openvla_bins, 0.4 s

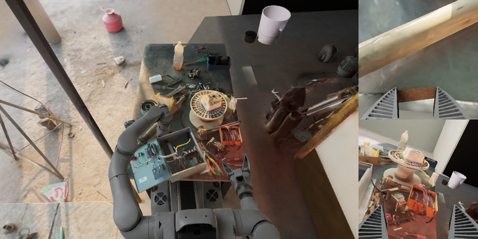R 308 223 1220, -2 -57 82, 93 -32 -20, 119. L -98 114 1489, -4 45 89, 88 -41 25, 66. Camera 1323, -2 -56 -83

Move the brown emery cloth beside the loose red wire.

128 128 128 128 128 128 252 150 97 144 157 122 143 138
